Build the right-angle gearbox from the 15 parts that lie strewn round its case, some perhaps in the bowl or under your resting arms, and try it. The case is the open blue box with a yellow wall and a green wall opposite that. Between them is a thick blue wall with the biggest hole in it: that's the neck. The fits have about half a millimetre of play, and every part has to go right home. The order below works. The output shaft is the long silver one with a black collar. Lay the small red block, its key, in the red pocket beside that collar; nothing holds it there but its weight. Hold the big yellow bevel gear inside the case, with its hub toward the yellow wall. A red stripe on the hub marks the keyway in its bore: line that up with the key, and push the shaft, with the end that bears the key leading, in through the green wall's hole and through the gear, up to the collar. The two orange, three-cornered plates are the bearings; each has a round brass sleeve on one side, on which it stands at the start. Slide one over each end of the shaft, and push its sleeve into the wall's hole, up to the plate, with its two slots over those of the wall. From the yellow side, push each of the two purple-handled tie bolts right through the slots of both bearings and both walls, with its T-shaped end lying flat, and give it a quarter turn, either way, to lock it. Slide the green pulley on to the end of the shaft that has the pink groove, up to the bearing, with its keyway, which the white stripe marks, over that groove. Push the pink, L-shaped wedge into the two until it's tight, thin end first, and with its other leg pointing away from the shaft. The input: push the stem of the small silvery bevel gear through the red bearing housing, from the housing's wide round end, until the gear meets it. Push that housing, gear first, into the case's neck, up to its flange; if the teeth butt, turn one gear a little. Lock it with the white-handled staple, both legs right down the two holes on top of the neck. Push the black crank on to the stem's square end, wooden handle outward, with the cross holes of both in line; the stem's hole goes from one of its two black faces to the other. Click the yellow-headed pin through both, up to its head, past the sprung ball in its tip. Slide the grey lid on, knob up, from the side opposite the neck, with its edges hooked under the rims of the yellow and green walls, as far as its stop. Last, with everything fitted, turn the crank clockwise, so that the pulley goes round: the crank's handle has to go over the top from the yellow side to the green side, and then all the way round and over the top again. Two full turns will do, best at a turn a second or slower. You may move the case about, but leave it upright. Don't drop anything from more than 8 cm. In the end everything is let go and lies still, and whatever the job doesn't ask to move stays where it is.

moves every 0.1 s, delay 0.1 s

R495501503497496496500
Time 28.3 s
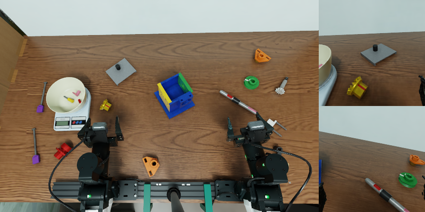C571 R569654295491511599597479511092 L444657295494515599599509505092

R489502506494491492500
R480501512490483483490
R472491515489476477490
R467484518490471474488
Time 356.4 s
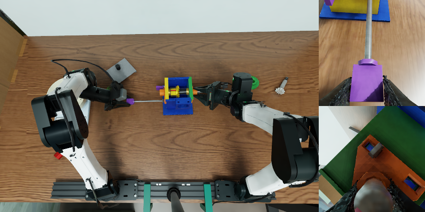C571 R531676329419541542501572431027 L462684321580560498501495400026

L510499500501499499490
L513499499
L514498496
L515497495500499498490
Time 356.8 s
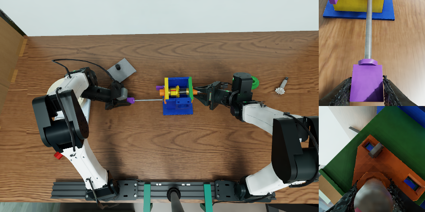C571 R531676329419541542501572431027 L462685322580560500502497400026

L500500500500500500490
L500500500
hold
L502499502
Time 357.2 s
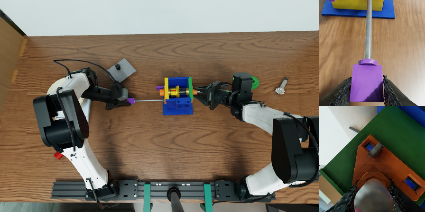C571 R531676329419541542501572431027 L463685322579561499502497400026

L502499501
L502499501
L502499501
L499498500
L495498500
L495498501
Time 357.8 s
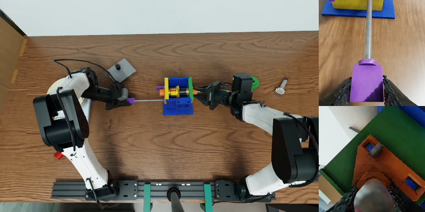C571 R531676329419541542501572431027 L462685322579561499502496400026

L496496500503500498490
L499493497503501497490
L501492497502501497490
L503492498502500497490
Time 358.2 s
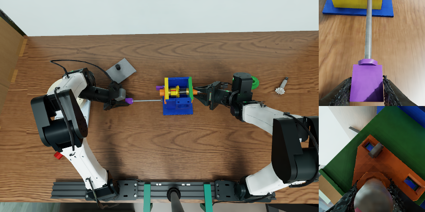C571 R531676329419541542501572431027 L461685322580560499501497400026

L506493500503500497490
L507493500502500498490
L507493500502500498490
L506493500
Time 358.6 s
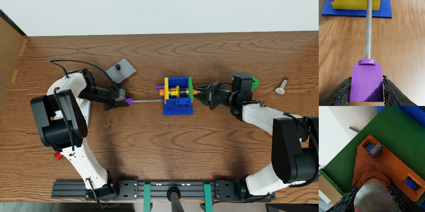C571 R531676329419541542501572431027 L461685321580560499501497400026

L506493500
L506493500502500498490
L506493500502500498490
L506493500502500498490
L506494500
L506494500
L504494500
L504494500
L504495500
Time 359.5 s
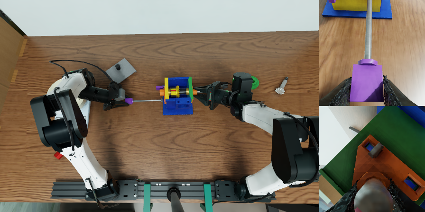C571 R531676329419541542501572431027 L461684322581559500501497400026

L504495499
L504495499
L504495499
L504495499
L504495499
L504495499
L503495499
L503495499
L502496499
L502497499
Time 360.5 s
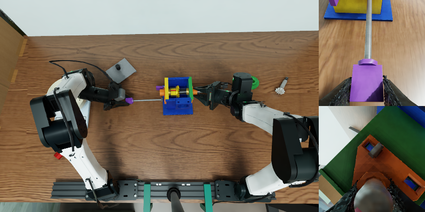C571 R531676329419541542501572431027 L461683322581558500502498400026

L502498499
L502498499
L502498499
L502498499
L504498498
L505499498
L506499499500501500490
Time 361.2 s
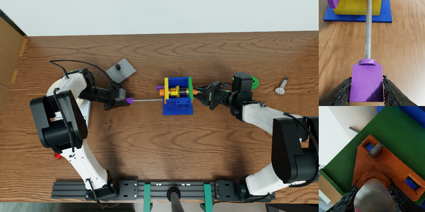C571 R531676329419541542501572431027 L462683321581558500501499400026

L505500499
L503500499
L502500499
hold
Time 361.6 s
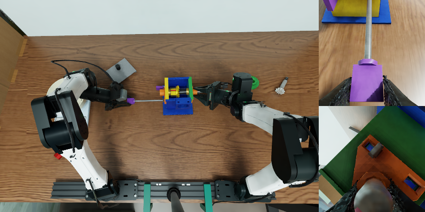C571 R531676329419541542501572431027 L463683321581558500500499400026

hold
hold
hold
hold
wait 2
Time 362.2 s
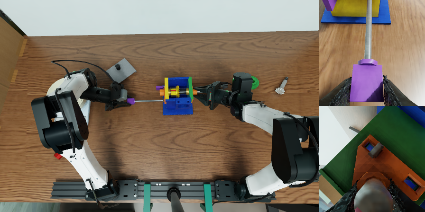C571 R531676329419541542501572431027 L463683321581559500500499400026

L501499501
L502499502
L503499502
L504499502
L505498502
L505498501
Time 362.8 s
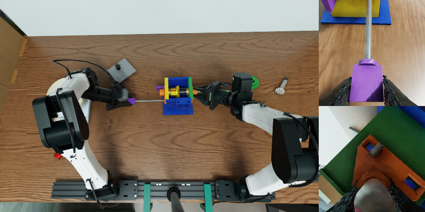C571 R531676329419541542501572431027 L464683321581559499500499400026

L507499501
L508499501
L506499501499499498490
L506499500
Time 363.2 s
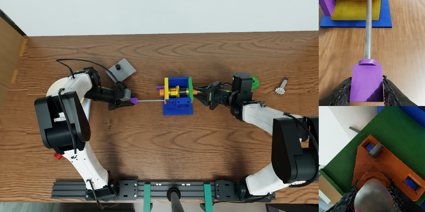C571 R531676329419541542501572431027 L467683321581559499499500400026

L507499500
L506499500
L506499501
L507499501
